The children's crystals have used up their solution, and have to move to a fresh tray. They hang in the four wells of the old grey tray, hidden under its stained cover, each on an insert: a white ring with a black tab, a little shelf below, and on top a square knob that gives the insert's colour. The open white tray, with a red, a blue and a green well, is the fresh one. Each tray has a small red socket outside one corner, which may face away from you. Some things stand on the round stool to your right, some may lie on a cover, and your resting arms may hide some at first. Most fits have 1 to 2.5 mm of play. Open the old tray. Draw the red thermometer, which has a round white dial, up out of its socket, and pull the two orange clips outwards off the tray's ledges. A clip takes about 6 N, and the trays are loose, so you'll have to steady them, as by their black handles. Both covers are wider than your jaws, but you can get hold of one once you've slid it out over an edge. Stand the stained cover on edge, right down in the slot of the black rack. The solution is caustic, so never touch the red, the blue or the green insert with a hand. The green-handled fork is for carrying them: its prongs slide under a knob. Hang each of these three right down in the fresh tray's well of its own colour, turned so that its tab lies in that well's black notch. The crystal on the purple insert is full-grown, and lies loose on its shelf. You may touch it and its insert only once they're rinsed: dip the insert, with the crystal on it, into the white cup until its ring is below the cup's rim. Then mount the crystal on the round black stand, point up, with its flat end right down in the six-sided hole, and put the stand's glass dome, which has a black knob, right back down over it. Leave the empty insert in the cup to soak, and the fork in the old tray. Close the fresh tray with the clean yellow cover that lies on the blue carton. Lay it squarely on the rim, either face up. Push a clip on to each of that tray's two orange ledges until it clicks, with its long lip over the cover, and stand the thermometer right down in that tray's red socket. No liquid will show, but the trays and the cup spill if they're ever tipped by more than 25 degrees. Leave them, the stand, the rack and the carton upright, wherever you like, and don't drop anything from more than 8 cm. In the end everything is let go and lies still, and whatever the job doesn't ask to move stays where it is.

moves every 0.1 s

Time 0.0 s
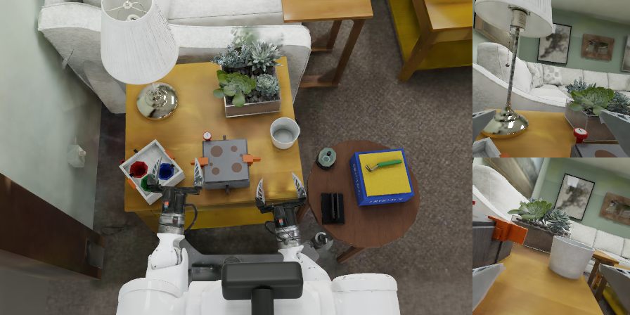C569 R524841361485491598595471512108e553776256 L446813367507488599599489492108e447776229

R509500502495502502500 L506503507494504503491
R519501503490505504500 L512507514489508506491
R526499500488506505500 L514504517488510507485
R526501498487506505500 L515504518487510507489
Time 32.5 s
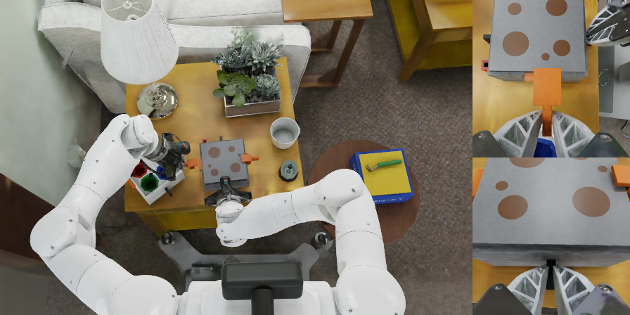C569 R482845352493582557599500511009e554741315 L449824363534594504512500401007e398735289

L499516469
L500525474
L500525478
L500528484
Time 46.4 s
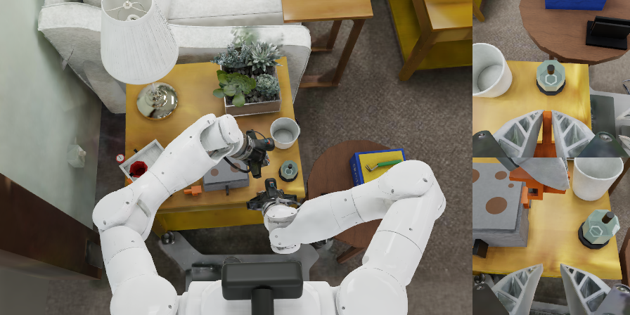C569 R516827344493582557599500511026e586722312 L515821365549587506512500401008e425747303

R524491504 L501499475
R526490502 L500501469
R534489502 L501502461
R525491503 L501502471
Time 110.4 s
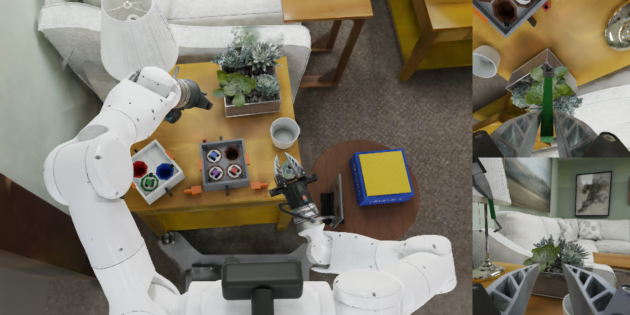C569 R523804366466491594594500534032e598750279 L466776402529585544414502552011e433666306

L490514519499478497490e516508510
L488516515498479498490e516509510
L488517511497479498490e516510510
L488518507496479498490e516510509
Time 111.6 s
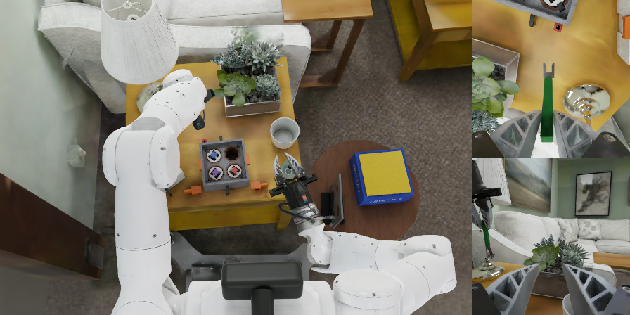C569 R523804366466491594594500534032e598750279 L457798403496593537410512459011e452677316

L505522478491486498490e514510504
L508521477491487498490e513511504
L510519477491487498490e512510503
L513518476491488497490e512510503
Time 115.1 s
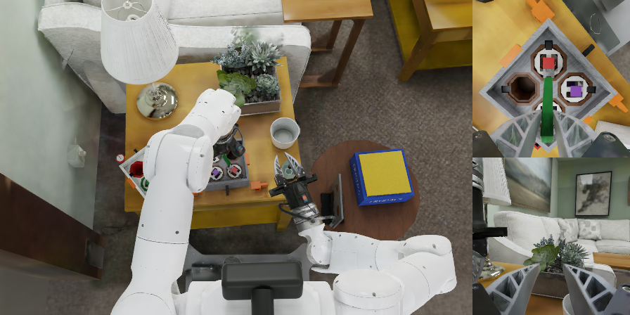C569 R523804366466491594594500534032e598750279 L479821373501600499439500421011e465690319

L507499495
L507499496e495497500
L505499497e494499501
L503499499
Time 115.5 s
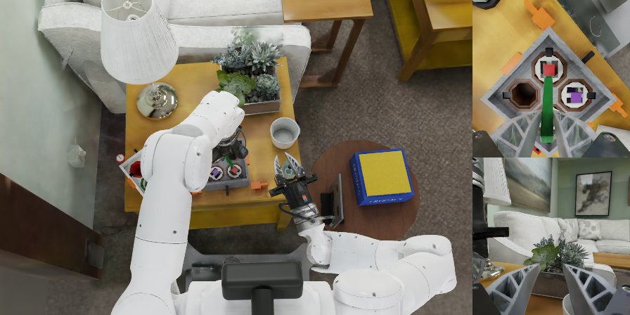C569 R523804366466491594594500534032e598750279 L481821372501600500438500421011e464689319

hold
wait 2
L500495500
L500491500
L500488500
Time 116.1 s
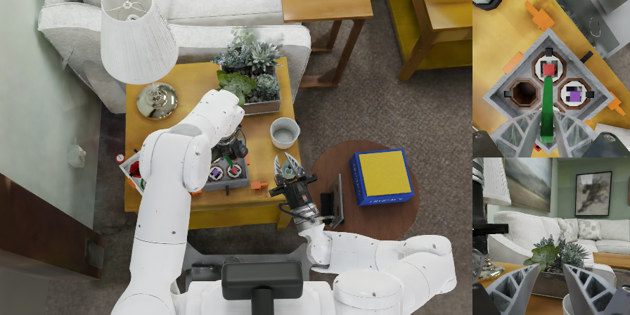C569 R523804366466491594594500534032e598750279 L481819372501600500439500421011e464688318

L500488500
L501488500
L501488500
L500488500
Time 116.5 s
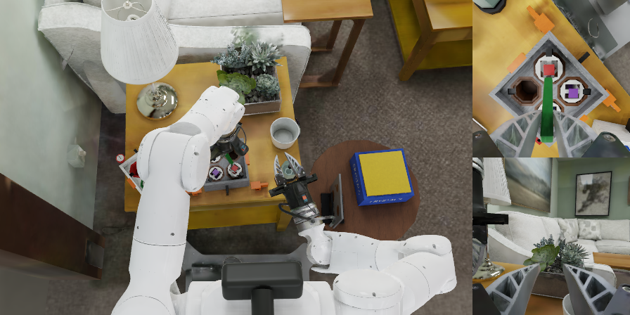C569 R523804366466491594594500534032e598750279 L481815371501600500439500421011e464685317

L500488500
L500488500e493492498
L500488500e492492499
L500483501499500498490
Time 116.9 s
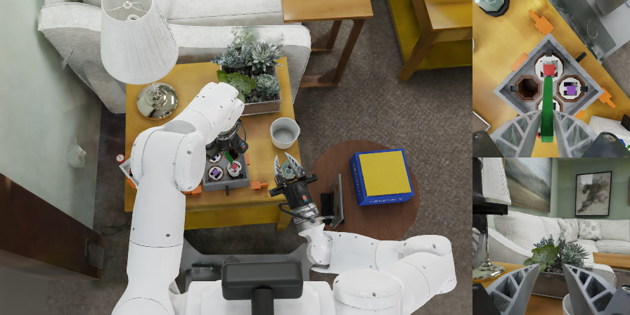C569 R523804366466491594594500534032e598750279 L481810371501600499439500421011e462682317

L499477502498501497490
L494470504498504497490
L492466504499507498490
L489465504500511499490
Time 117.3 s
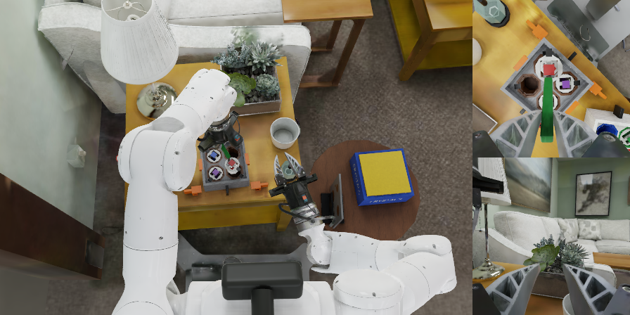C569 R523804366466491594594500534032e598750279 L479800372504600496434499425011e458677315

L487465501500514499490
L484471496501514500490
L482477491501514500490
L479484481500516500490
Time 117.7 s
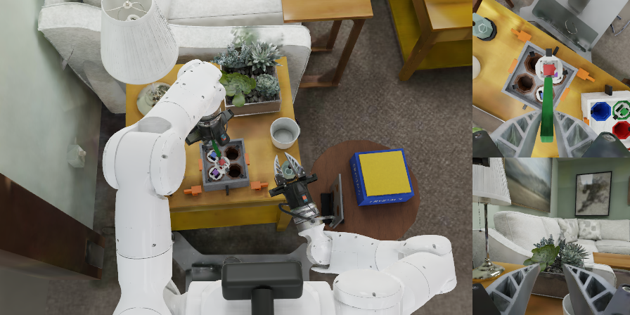C569 R523804366466491594594500534032e598750279 L472788369503600495417500444011e454667310

L476488476500516500490
L485493482500509500490
L485496481500509500490
L481498476500513500490
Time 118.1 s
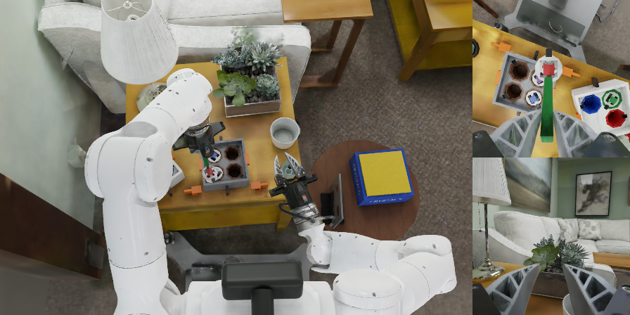C569 R523804366466491594594500534032e598750279 L465786361502600495408500460011e449661305

L484498478499509499490
L485498478499509499490
L481499474500513500490
L486499479500509500490
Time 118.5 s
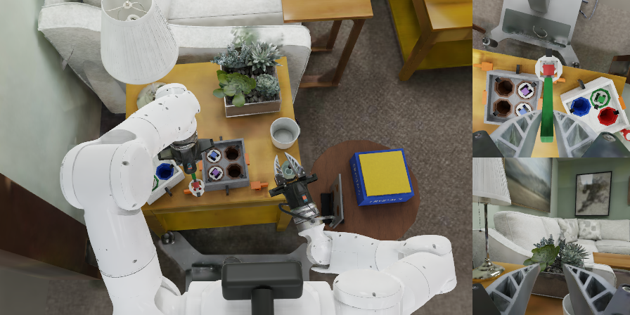C569 R523804366466491594594500534032e598750279 L458786352501600495403499474011e444656301

L486498482500509499490
L480499481500514499490
L478500483499515499490
L479499490499515499490
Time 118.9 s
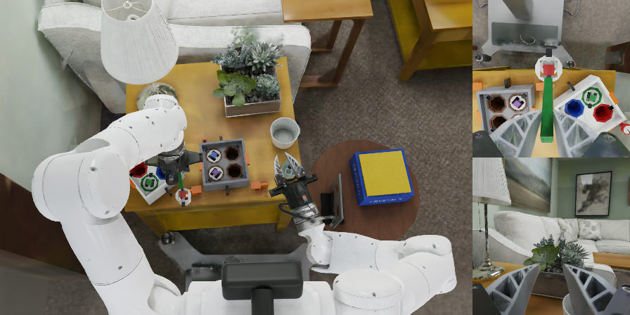C569 R523804366466491594594500534032e598750279 L450786345500600494400499496011e434655296

L481499499500513499490
L483500504500512499490
L486500509500511499490
L487501511500510499490
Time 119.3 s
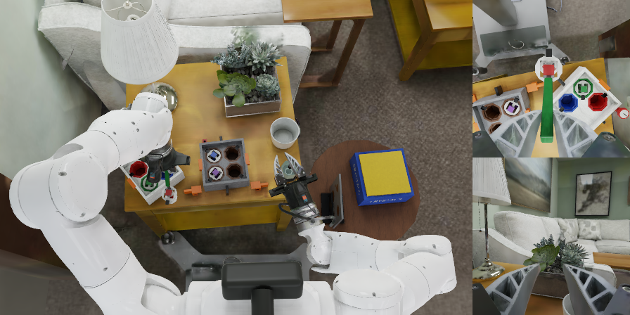C569 R523804366466491594594500534032e598750279 L442785348498600495401499515011e425658295

L489501514500509499490
L490501515499508499490
L491501515499508499490e500508507
L491502514500507499490e504505507
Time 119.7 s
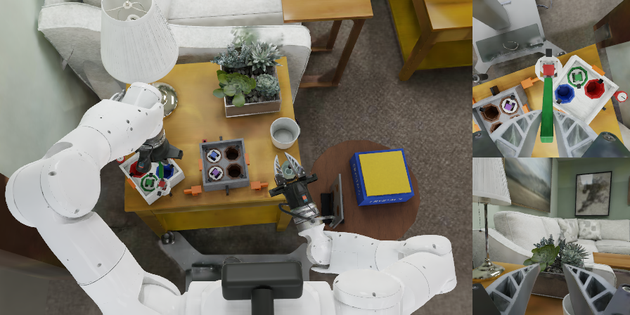C569 R523804366466491594594500534032e598750279 L438785354499600495404501527011e421662297

L489501512500506501490
L490501511499505500490
L493501511500506499490
L493502512500505499490e512501508
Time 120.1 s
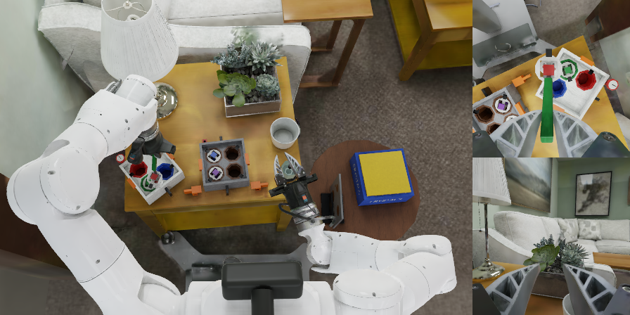C569 R523804366466491594594500534032e598750279 L434785359499600495407501536011e420665299

L493502511499506500490e519498510
L487501513500507502490
L489502512500506500490
L490503513500506500490e513504509
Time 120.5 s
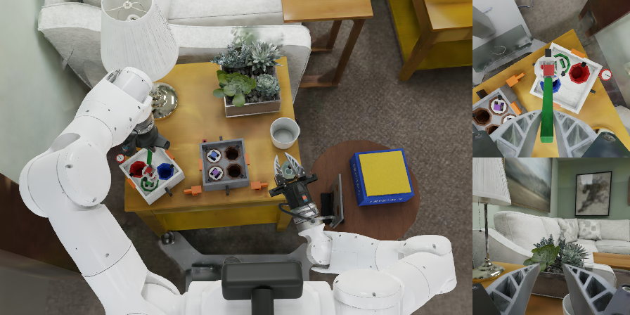C569 R523804366466491594594500534032e598750279 L430785364498600495410501545011e424666302

L491503514500507500490e519503511
L487502513500508502490
L486505512500508501490
L488508512499508500490
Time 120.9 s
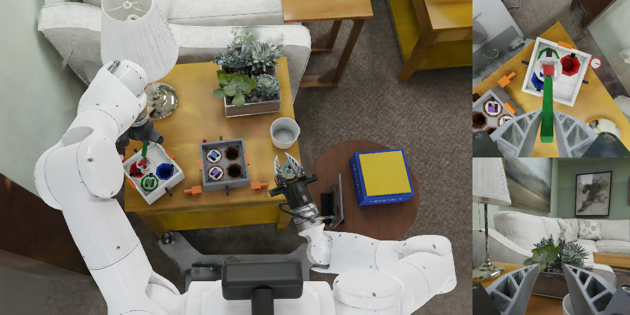C569 R523804366466491594594500534032e598750279 L426786369497600496416500554011e428667306

L487510511499509500490e510513512
L487511511500510500490e510513511
L484516508500511501490
L486521506499511501490
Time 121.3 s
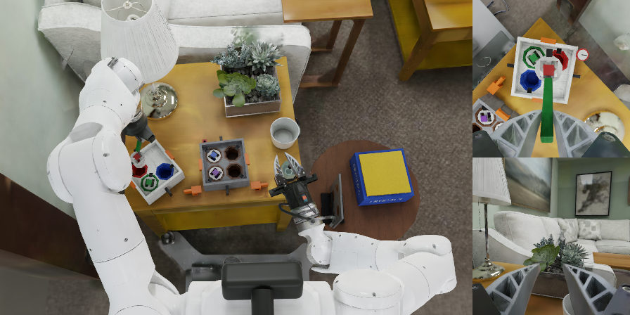C569 R523804366466491594594500534032e598750279 L421791374496600497426500567011e431673310

L488525501499510500490
L490524499500509500490
L491520497499507500490
L493516498499505500490
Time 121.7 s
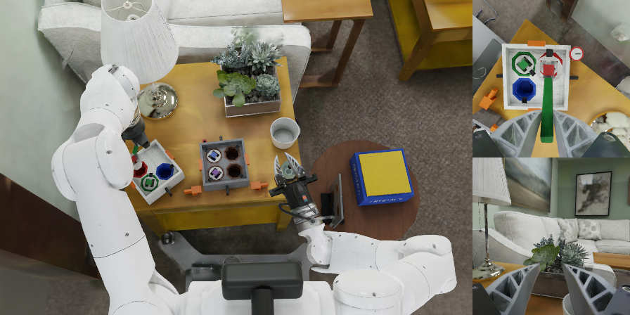C569 R523804366466491594594500534032e598750279 L418799375496600497435500576011e429679312

L495514498500503499490
L497512497501502498490
L498510496
L499509496501501499490
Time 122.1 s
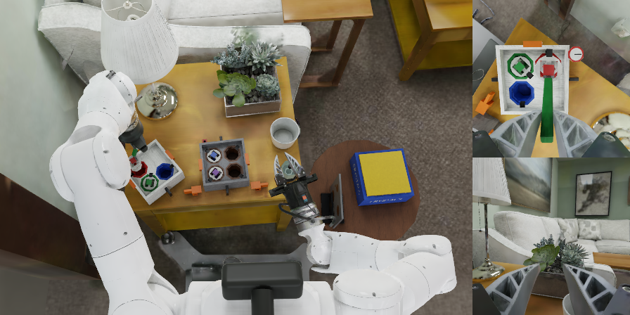C569 R523804366466491594594500534032e598750279 L416803374498600499437500578011e428681313

L500509497
L500508497500501498490
L500507498
L499504498
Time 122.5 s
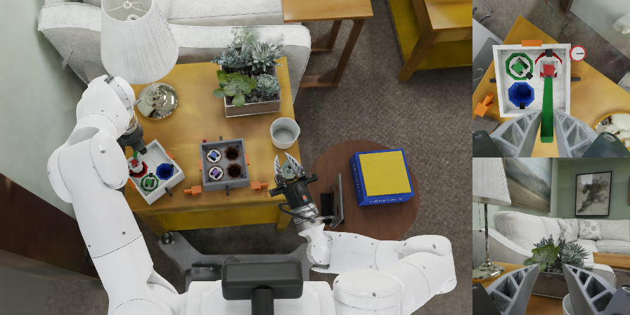C569 R523804366466491594594500534032e598750279 L416806374499600499438500578011e426682313

L500502499
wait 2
L500504500501497499490
L499508500501493499490
L499511498499495500490
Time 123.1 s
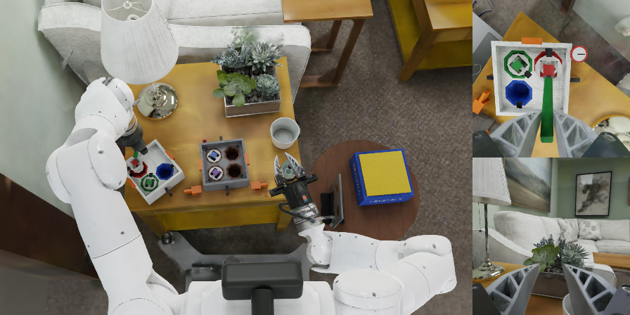C569 R523804366466491594594500534032e598750279 L416808374500600500434500575011e426683313

L500513498
L501513499
L501513499
L501513500
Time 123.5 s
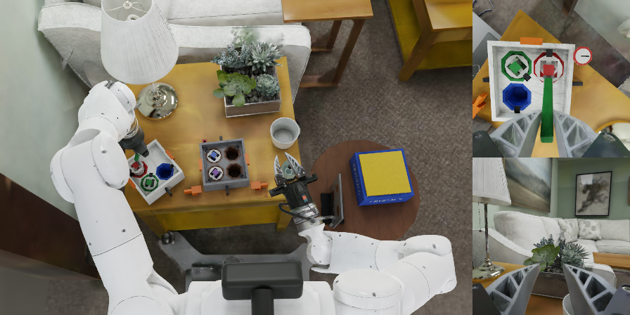C569 R523804366466491594594500534032e598750279 L415812374500600500433500574011e426686314

L501513500
L501513499
L501512499
L501508499
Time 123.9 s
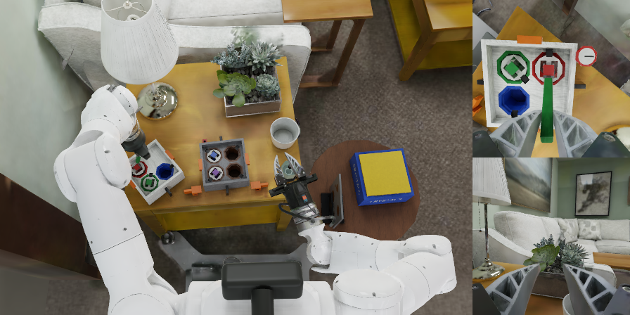C569 R523804366466491594594500534032e598750279 L415816374500600499433500574011e426690315

L501506500
L501507501
L501506500
L501506499
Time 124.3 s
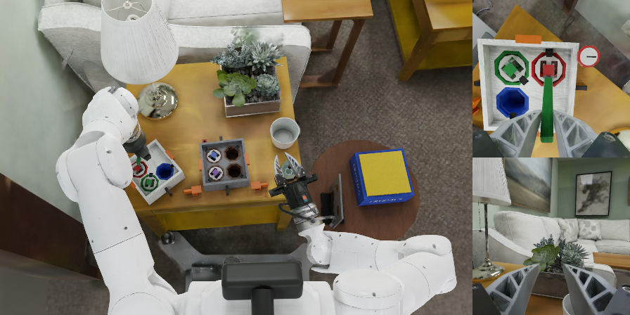C569 R523804366466491594594500534032e598750279 L415819374500600499433500574011e426692316

L501507500
L501506500
L501503499
hold
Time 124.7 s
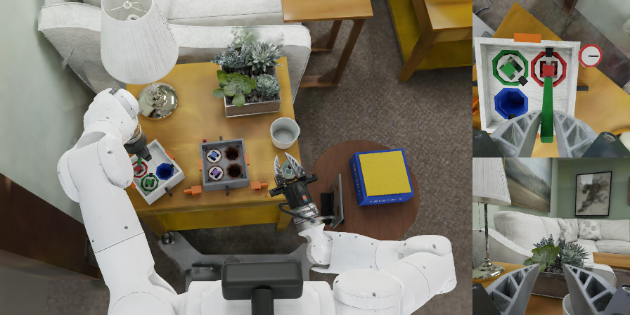C569 R523804366466491594594500534032e598750279 L416821374500600499433500574011e426693316

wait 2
L504501503
L507500506
L508500506
L507501505
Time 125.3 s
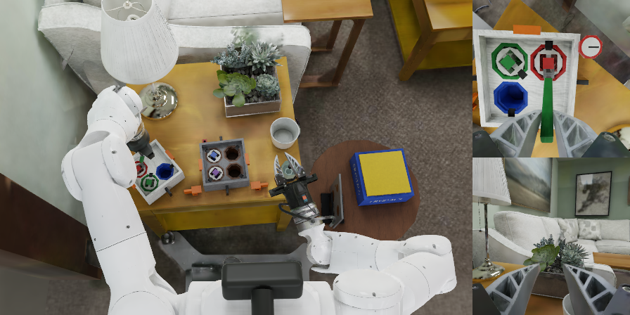C569 R523804366466491594594500534032e598750279 L418820376500600500433500575011e427694316

L506501504
L505501504
L506501504
L506501504
